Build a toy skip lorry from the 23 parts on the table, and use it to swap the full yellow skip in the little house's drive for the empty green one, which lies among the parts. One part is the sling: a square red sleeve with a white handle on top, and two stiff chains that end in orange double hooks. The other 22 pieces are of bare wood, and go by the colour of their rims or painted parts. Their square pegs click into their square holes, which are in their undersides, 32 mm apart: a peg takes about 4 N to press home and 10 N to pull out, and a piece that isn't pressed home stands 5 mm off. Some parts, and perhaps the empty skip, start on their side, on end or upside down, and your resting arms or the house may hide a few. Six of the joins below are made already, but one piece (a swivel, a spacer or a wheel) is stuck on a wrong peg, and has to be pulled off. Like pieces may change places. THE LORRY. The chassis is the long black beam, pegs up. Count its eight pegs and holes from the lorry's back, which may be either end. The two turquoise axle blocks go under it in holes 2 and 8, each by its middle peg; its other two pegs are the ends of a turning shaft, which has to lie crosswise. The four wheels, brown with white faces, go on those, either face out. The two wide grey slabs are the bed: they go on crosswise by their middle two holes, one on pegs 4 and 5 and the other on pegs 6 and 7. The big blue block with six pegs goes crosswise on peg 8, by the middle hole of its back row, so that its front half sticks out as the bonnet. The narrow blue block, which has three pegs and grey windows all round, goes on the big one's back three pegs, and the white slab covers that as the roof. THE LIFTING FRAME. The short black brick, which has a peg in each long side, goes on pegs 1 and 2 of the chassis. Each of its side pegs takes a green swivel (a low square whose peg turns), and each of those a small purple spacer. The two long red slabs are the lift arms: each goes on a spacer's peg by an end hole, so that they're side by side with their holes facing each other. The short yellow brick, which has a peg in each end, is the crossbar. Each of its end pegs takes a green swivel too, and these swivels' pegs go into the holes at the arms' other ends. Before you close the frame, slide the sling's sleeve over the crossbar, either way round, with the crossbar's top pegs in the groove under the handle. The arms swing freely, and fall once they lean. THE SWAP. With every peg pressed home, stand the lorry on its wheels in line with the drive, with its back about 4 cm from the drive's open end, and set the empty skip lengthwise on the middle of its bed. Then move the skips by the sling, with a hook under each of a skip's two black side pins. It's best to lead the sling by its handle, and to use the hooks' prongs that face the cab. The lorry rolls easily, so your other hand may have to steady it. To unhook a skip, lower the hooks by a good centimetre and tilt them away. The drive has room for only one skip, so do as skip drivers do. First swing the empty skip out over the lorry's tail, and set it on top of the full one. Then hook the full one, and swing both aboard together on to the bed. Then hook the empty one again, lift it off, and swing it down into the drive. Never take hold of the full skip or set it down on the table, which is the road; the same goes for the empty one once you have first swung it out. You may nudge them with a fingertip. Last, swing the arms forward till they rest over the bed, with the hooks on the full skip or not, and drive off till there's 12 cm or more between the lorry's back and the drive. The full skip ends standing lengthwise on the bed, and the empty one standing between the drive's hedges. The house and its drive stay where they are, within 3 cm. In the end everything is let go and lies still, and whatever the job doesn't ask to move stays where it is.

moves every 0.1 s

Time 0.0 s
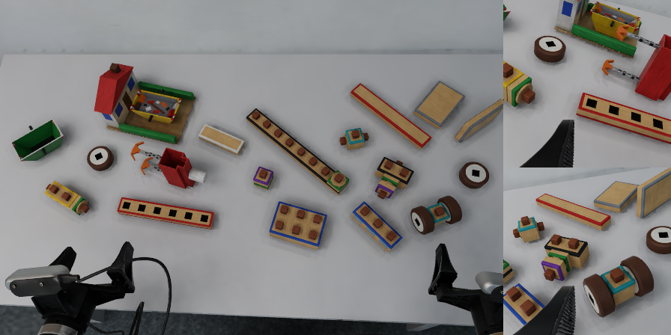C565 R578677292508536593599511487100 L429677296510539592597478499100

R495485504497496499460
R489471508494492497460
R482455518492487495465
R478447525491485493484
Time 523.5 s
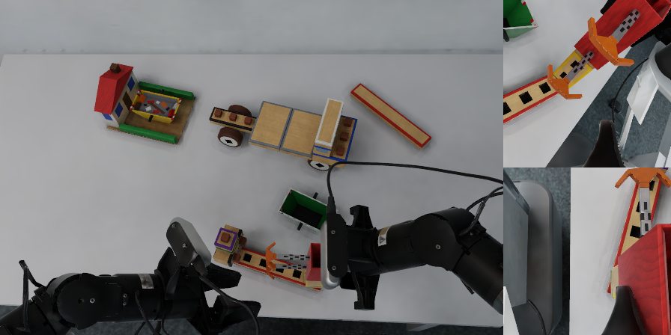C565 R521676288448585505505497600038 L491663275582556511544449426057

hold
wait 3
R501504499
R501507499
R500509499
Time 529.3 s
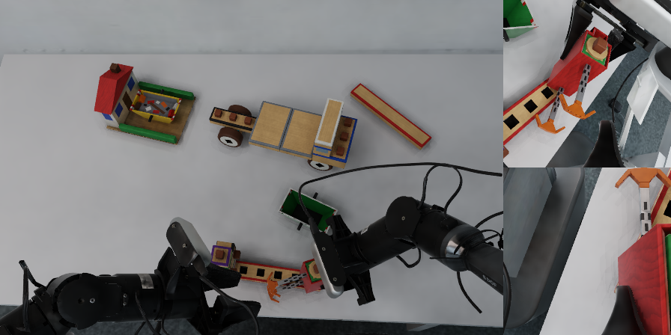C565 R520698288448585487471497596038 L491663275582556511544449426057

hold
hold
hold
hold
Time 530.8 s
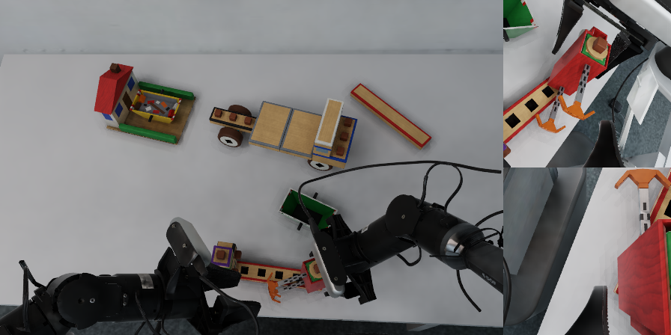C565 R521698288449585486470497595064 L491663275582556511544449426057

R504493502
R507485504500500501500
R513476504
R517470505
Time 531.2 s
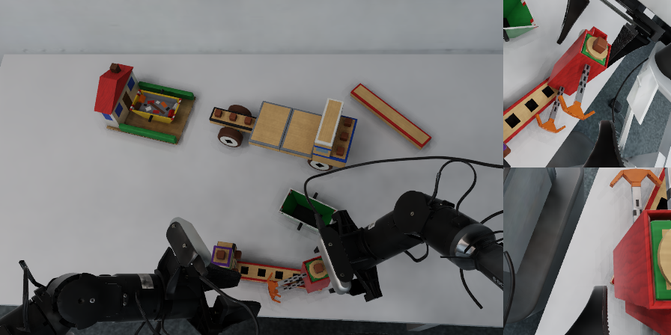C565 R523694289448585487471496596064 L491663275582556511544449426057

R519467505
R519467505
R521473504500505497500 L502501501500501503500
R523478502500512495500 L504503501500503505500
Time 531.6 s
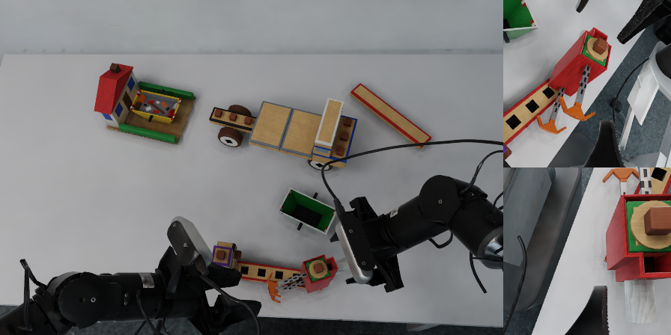C565 R529684291449585490474496596064 L491663276581557510544450425057

R524486502500518494500 L506504501500504507500
R523490501500521493500 L506506500501505508500
R523495500500523494500 L506507501502505509500
R523497500501525494500 L506507502502505509500
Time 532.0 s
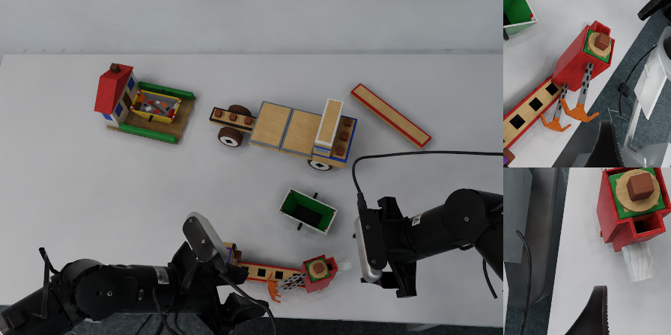C565 R536681291454589501496497600064 L494664276577564507544455422057

R523497503502525495500 L506507503502504509474
R523496504503526496500 L506507503502504509474
R523496505504526498500 L506508503502504509487
R522496505505526498500 L506507503503504509500
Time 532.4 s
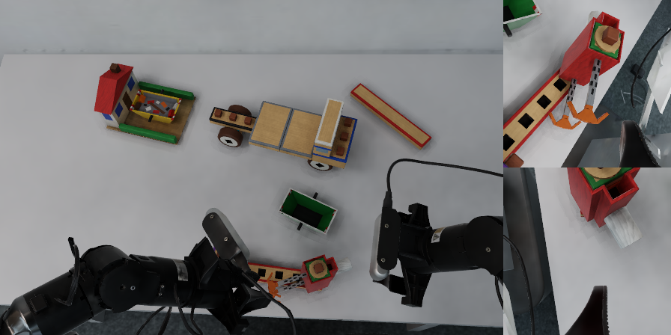C565 R543679290460590516524494597064 L496667277570571504544461419032

R522496505505526499500 L507507504504504508500
R522496505505526500500 L507506505504503508500
R522496505506526501500 L507506506504503508500
R521495505506525502500 L508506506504503508500
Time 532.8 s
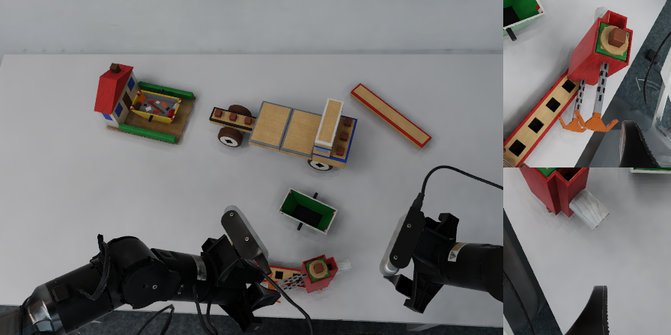C565 R549678290466589531550489586064 L499669278564577505544469416032

R521494506507525503500 L508506506504503508500
R521494506507525504500 L508506506505503507500
R521494505508525505500 L509505506505503507500
R521493505508525506500 L509505507506502507500
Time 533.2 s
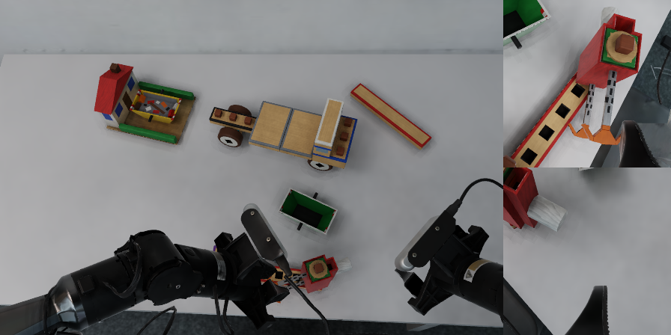C565 R555676291473584547572486568064 L502671280557582506543477413032

R520492505509524506500 L510505507506502507500
R520493505509524507500 L510505508506502506500
R520492505509524508500 L511504508506502506500
R519492505509523508500 L511504508506502506500
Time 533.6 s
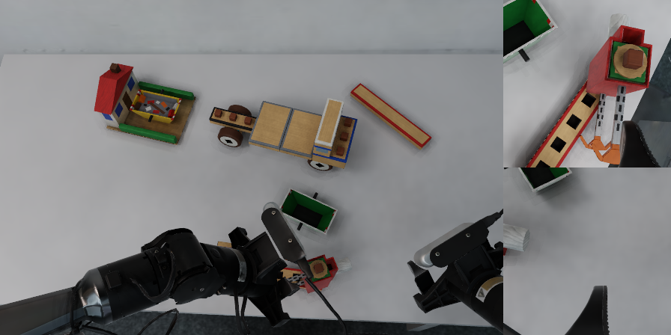C565 R561675291480578560588488545064 L506672282552585510541485410032

R514493504507516506500 L507502505505501504500
R513493504507514506500 L507502505505501503500
R511493503508512505500 L507502505505501503500
R511493504508512506500 L508501505505501503500
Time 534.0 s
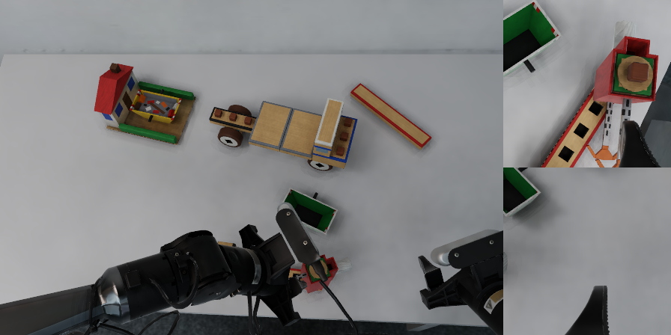C565 R565674291485572568595492530064 L509673284548587513540491409032

R507494504506509505500 L505501504503501502500
R508494504506509504500 L505501503503501501500
R508494503506509505500 L506501504504501502500
R510493503507511505500 L508500504504501502500
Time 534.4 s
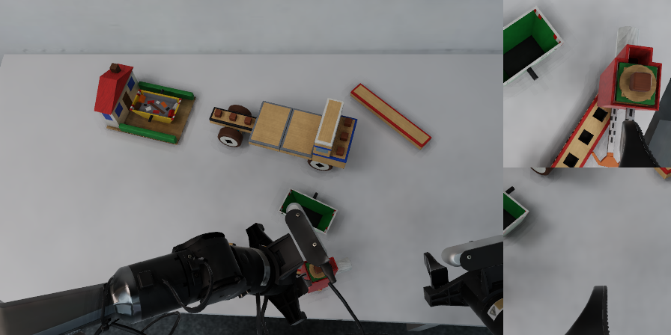C565 R567673291488568572598496520064 L510674284546587515539495408032

R510493503507510505500 L508500505504501502500
R507494503505507503500 L505500503503500501500
R504495503504504501500 L502500502
R502496502503502500500
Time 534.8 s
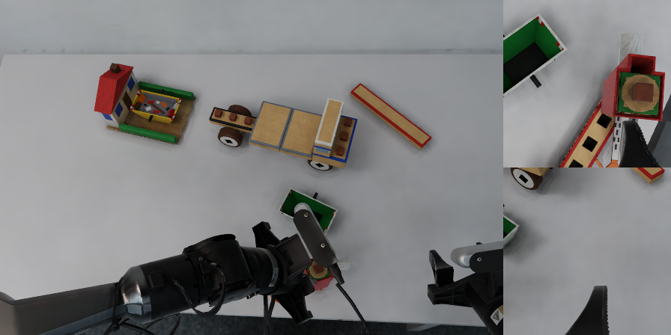C565 R568672291491565576599499513064 L512674285545588517539498408032

R502496502
R502496503
R502497503
R501497502
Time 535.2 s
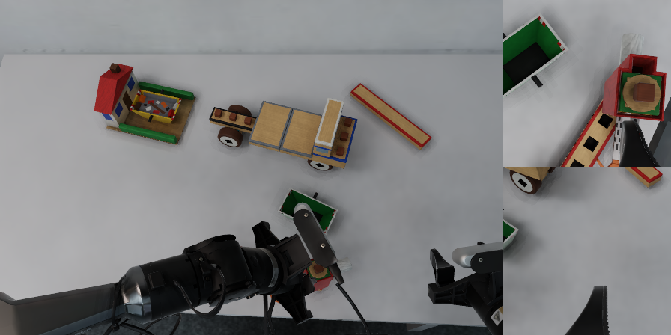C565 R569672292491564577599499513064 L512674285545588517539498408032

R501498501
hold
hold
L505506503501504499500
L509512505501506498500
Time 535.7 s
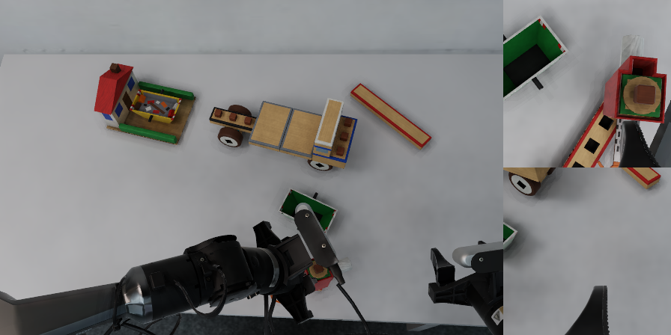C565 R569671292491563577599499512064 L513675286546587517537499407032

L510515506502508498500
L506513504501505499500
L503513503
L502513502
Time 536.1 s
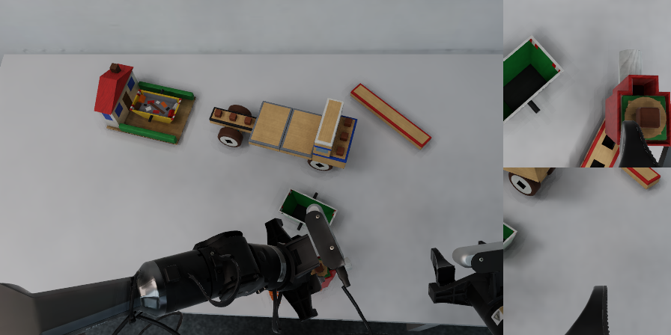C565 R569671292491563577599498512064 L516678287548586516531500405032

L502514502
L500511501
L500510501
L500511501
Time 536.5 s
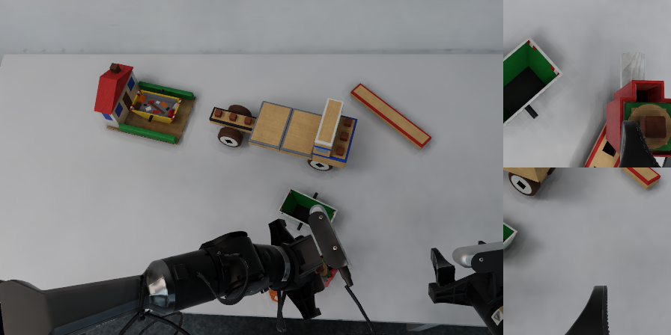C565 R569671292491563577599498512064 L517680287548586516531500405032

L501512501
L501512501
L500509500
L498507500
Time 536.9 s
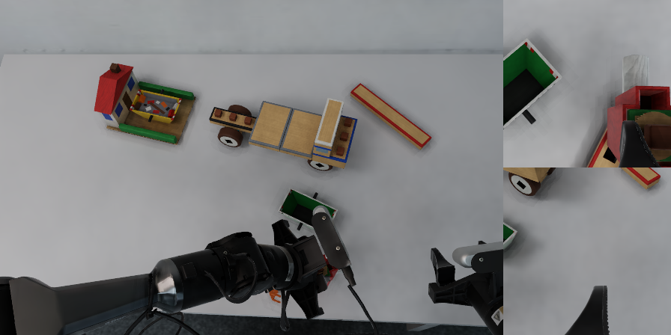C565 R569671292491563577599498512064 L518682288548586516531500405032

L497505500
L497505499
L497505499
L497505499
L498504500
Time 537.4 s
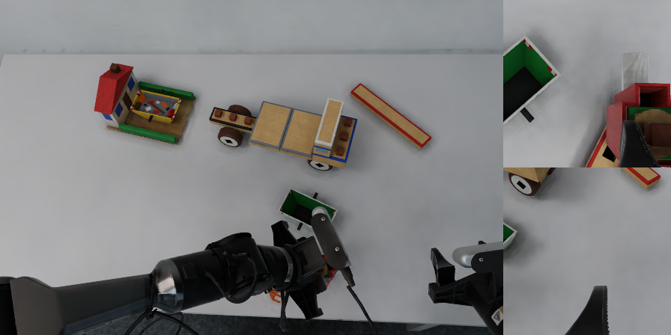C565 R569671292491563577599498512064 L518683287548586516532500405032

L498503500
L499501501
hold
hold
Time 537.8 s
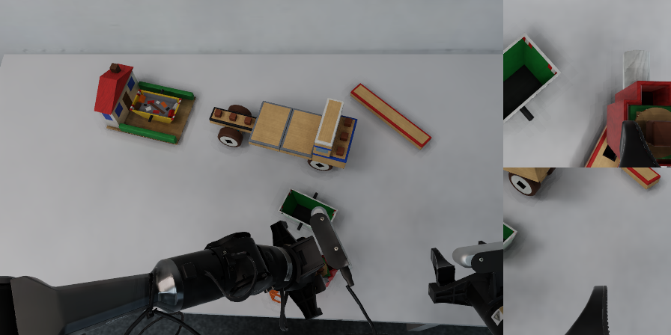C565 R569671292491563577599498512064 L518683288548586515532499405032

L499501501
hold
L499501501500500500468
L500501500500500500468
L500501499499500500482
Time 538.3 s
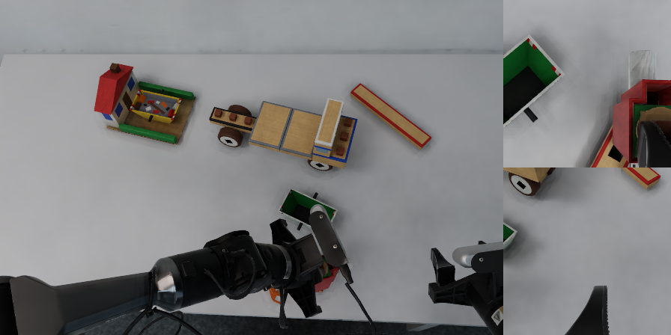C565 R569671292491563577599498512064 L518683288548586516532500405013

L499502498499500501489
L499501498499500501489
L499501499499500501489
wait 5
L500500499500507500490
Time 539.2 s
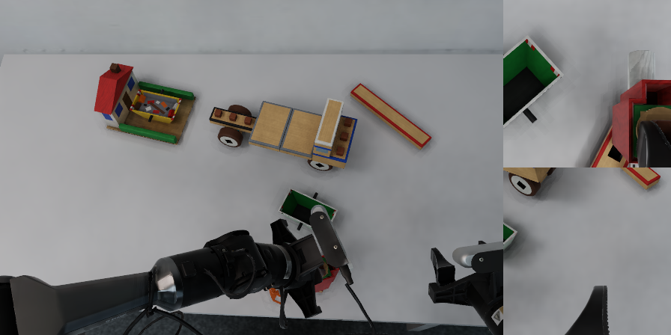C565 R569671292491563577599498512064 L518683288548586515531499405013

L501499500500514500490
L502499500501520500490
L502499500501521499490
L501499499501522499490
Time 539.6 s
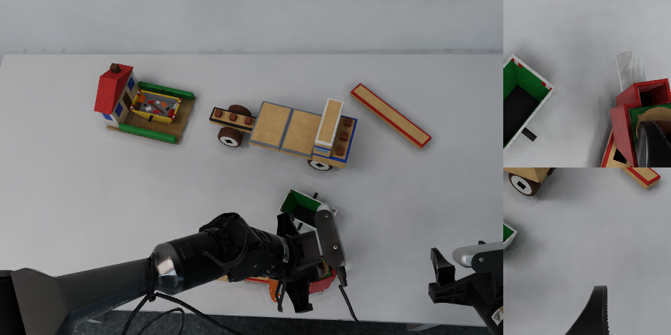C565 R569671292491563577599498512064 L518683288551586505511499401013

L501500499500522500490
L501500499500522500490
L501500499501521500490
L501500499501514499490
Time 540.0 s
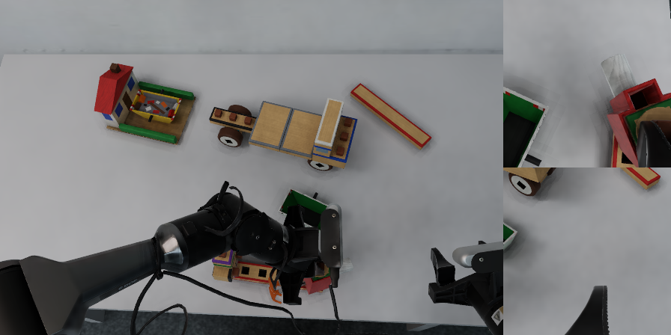C565 R569671292491563577599498512064 L518683288551586493489498401013

L500500500501508500490
L500500501501503500490
hold
hold
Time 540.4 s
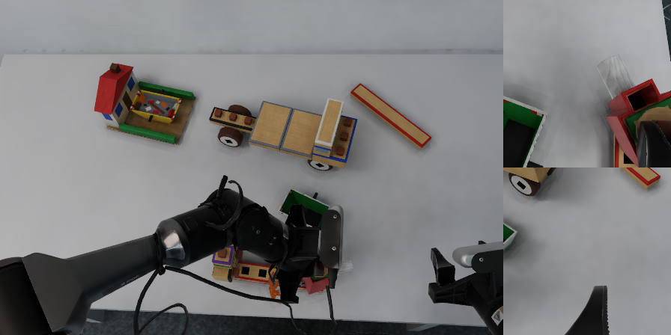C565 R569671292491563577599498512064 L518683288550586491485499401013

hold
L501499500
L501499500500500500490
L501499500500500500517
L501499500500500500517
L501499500500500500512
hold
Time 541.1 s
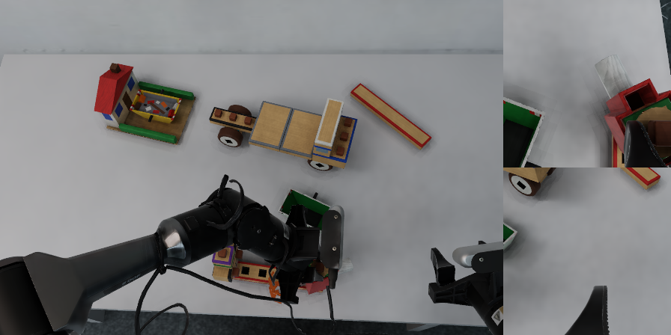C565 R569671292491563577599498512064 L518683288550586490484498401028

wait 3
L496493501
L492486502
R499495505499499499500 L482479508501495499500
R497491509497497498500 L473472514502491499500
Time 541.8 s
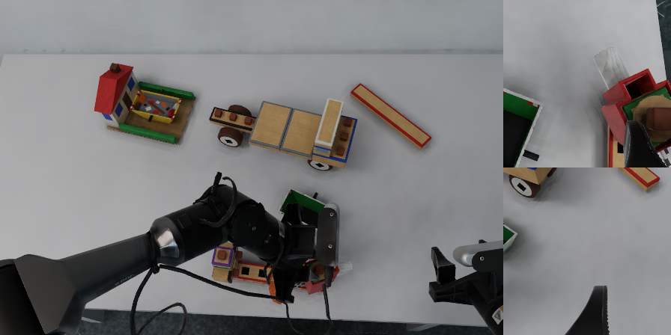C565 R569670293491563577599498512064 L515680289549586490486497401028

R497492509497497498500 L477477513503491498500
R496492513496495497500 L472483513502489499500
R494491518495493496500 L466486514502486499500
R493491518495493496500 L466487514502486499500
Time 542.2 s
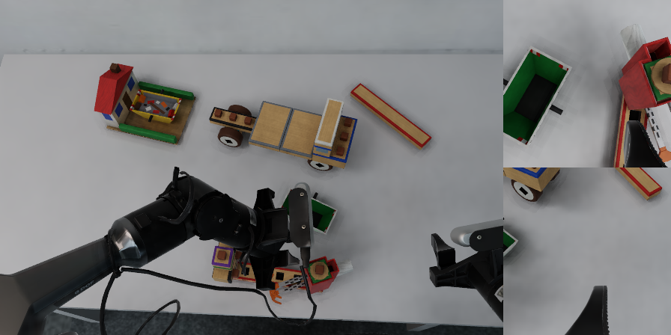C565 R568666297490567574598495517064 L507674294551586499500499400028

R493491522494493496500 L464486513503484499500
R493491525494492496500 L461486513503483499500
R494494522495492497500 L466488511503485499500
R493496525495492497486 L464489511503484498500
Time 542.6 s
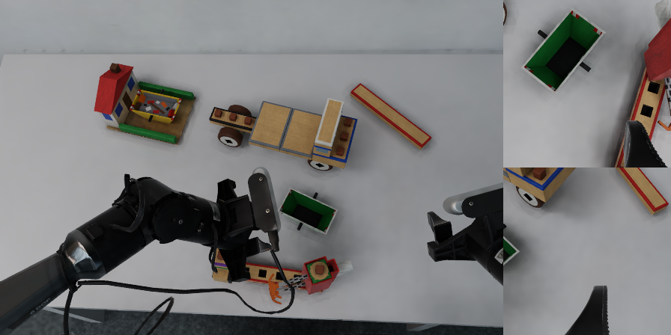C565 R567662305488571570597492524061 L496670298551585509517501401028

R493497528494492497486 L461490510503482498500
R494498524495494498493 L467492508503485498500
R494500527495493498500 L466492507504483498500
R494502532494492498500 L462492507505482497500
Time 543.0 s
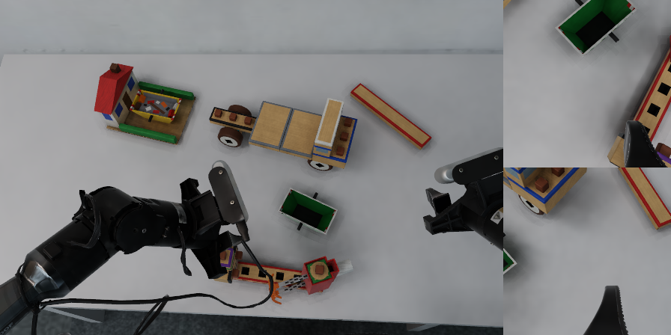C565 R566661314486575565594491532051 L484668300549585520535502406028

R495503526495493498500 L469493506504485497500
R495506528495493498500 L467493506505484497500
R495510533494492498500 L463493505505481497500
R496507526495493499500 L470495504505485498500
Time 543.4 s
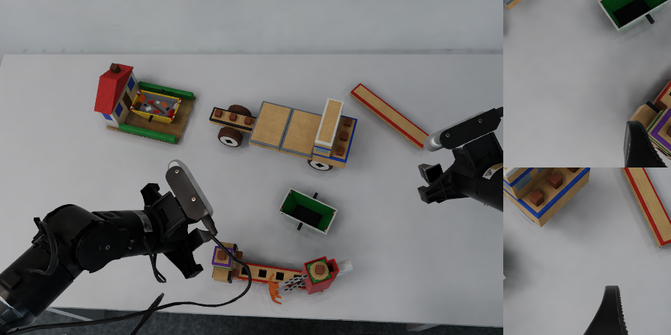C565 R565663325483579559591490539051 L473666301546583531551504414028

R496511528495493499500 L470496503505484498500
R496513531495493499500 L467497501505483497500
R496513526495494500500 L472497501505485497500
R497516527495493500500 L471498500506485497500
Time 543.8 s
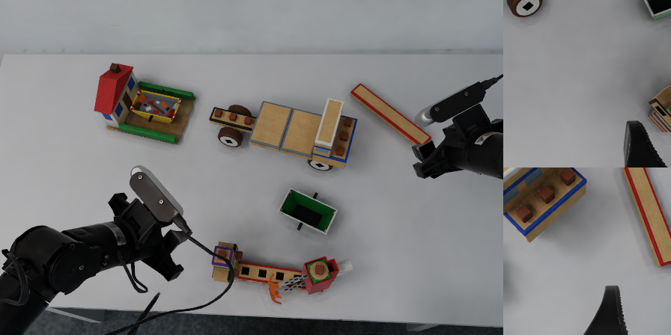C565 R565666335480581555589491545051 L464666301542581541565505424028

R497518530495492500500 L469499500506483497500
R497517526496493500500 L472499500506485497500
R497521526496493500500 L473500499506485497500
R498524528495493500500 L471500498506484496500
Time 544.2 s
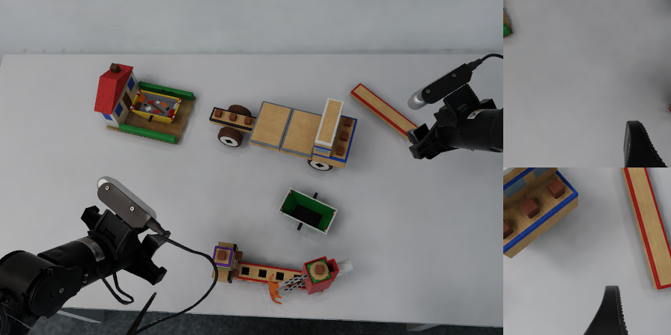C565 R565671346477583551585492552051 L454666300536578551577505437028

R498522526496493500500 L474500498506485497500
R499525526496493500500 L474501498506485497500
R499528526496493501500 L474502497507484497500
R499527524496493501500 L475503497506485497500
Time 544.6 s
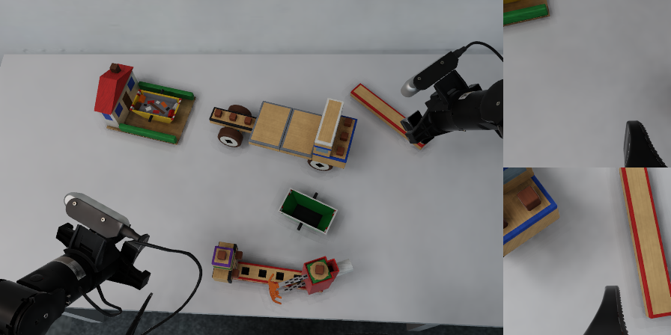C565 R566679355475585546581493558051 L446667299529574560587505451028

R499530523496493501500 L476503496507485497500
R499530522496493501500 L476503496507485497500
R499530520496493501500 L477503496507485497500
R498522512497495502500 L484502499506489498500
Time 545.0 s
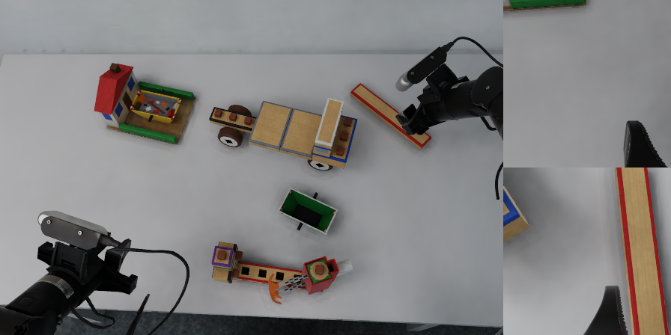C565 R566688364472586543578494563051 L439669297521571567594504466028

R498519508497496502500 L487501499505492498500
R497518507498496502500 L488501500505492498500
R498518507498496502500 L489501499505493499500
R498517505498496501500 L492501499505495499500
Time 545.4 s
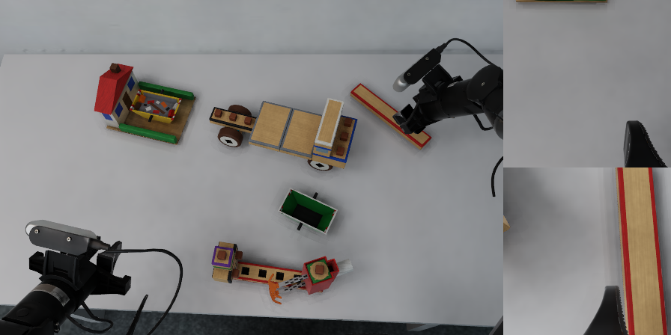C565 R567694367470586541575495566051 L435670296517569570596503474028

R498514504498497501500 L493500500505495499500
R498511504498498501500 L493499501505495499500
R498510503498498502500 L494499501504496499500
R498510503498498502500 L494499501504496499500
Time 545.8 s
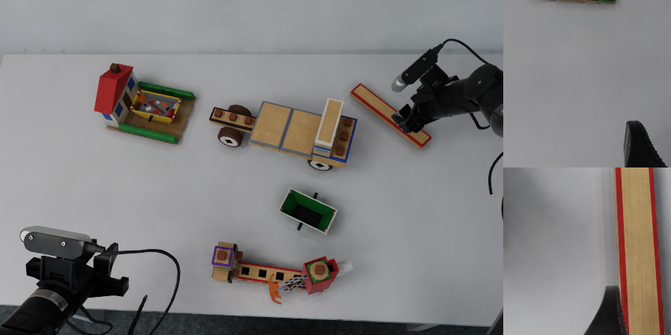C565 R567697369469586540574496567051 L433670296515568572598502478028

R498510502498498502500 L494499501504496500500
R498509501498498501500 L494500501504497500500
R498507499498498501500 L496499501504498500500
R497505498 L497498502504499500500
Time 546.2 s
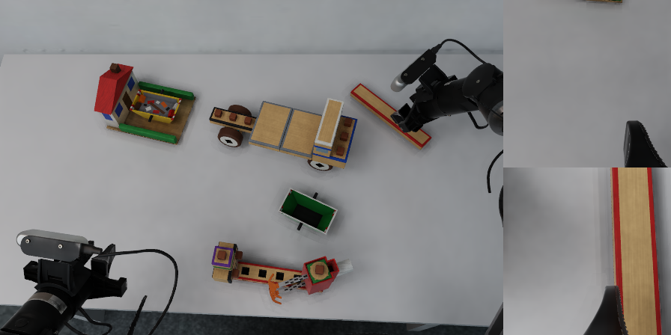C565 R567699370469587539574496567051 L432671295513567573598502481028

R497503497 L498498502504499500500
R497503496 L498498502503499500500
R497503496 L499498502503499500500
R497503496 L499498502
